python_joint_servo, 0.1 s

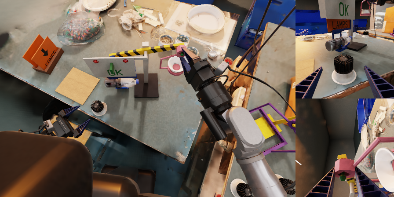R joints -2 -75 -1 -117 14 -6 88, 502 -255 321, 88 47 0, 0 0 -100, 40. L joints 29 37 -10 -109 -24 -41 45, 285 167 76, 74 -67 5, -67 -74 0, 89. Camera 146 -165 762, 35 4 -94, 11 -99 0
right.servo_j([-0.033, -1.312, -0.026, -2.045, 0.241, -0.109, 1.531])
right.gripper.move(0.040)
left.servo_j([0.515, 0.640, -0.167, -1.897, -0.416, -0.717, 0.791])
left.gripper.move(0.089)

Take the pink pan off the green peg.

right.servo_j([-0.032, -1.322, -0.031, -2.050, 0.239, -0.104, 1.539])
right.gripper.move(0.027)
left.gripper.move(0.090)
